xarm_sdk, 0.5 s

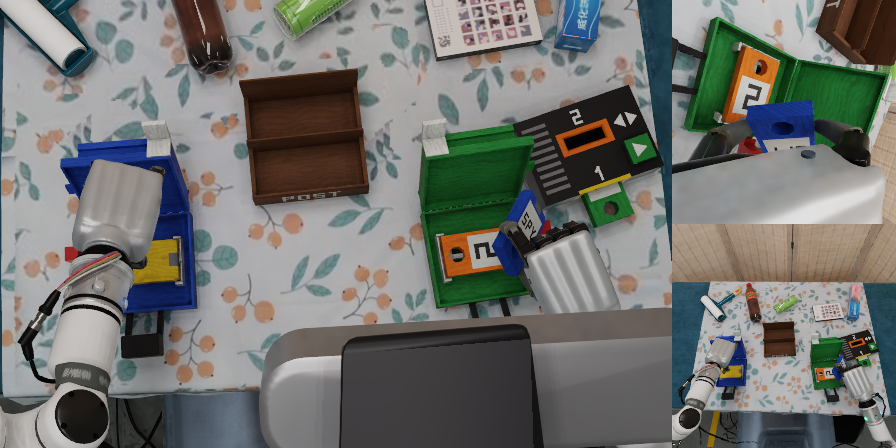R 344 -234 128, 50 38 -78, 71 34 62, 54, tips -9 66 129, -8 140 137, -14 92 79, -32 91 75, -51 96 71. L 405 200 158, 0 2 -100, 98 -19 0, 78, tips -4 50 136, -4 145 145, 8 87 85, 26 89 81, 44 95 78. Camera 203 -7 1102, 19 -1 -98, -8 -100 0
right.set_servo_cartesian([343.6, -233.8, 127.8, 141.8, -5.5, 120.1])
right.set_gripper_position(480)
right.move_thumb(-8.5, 66.0, 129.4)
right.move_index(-7.9, 140.3, 136.6)
right.move_middle(-14.4, 91.5, 79.4)
right.move_ring(-32.2, 91.1, 74.6)
right.move_little(-51.3, 96.2, 71.4)
left.set_servo_cartesian([405.0, 199.5, 158.3, -180.0, -1.1, 78.8])
left.set_gripper_position(694)
left.move_thumb(-3.8, 50.1, 136.1)
left.move_index(-3.6, 145.4, 144.6)
left.move_middle(8.0, 86.9, 85.5)
left.move_ring(25.6, 88.6, 80.8)
left.move_little(44.2, 95.0, 78.0)

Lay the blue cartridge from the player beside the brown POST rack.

right.set_servo_cartesian([319.5, -214.7, 122.7, 149.5, 8.1, 137.1])
right.set_gripper_position(79)
right.move_index(-7.9, 140.2, 136.6)
left.set_servo_cartesian([404.9, 199.5, 158.0, -180.0, -1.1, 78.8])
left.set_gripper_position(747)
left.move_thumb(-3.8, 50.5, 136.1)
left.move_index(-3.5, 145.0, 144.6)
